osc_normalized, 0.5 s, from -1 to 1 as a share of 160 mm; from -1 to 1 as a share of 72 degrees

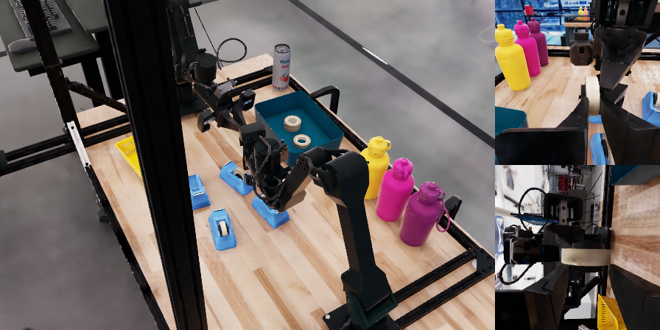R 6 65 152, 20 98 -10, 2 -11 -99, 34. L 17 96 162, 16 -96 -22, -99 -16 0, 11. Camera -449 -754 981, 35 62 -70, 87 -49 0

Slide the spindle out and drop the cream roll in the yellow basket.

[-0.004, 0.002, 0.001, 0.002, -0.005, -0.003, 0.66, -0.001, 0.001, -0.005, 0.002, 0.000, 0.001, 0.99]
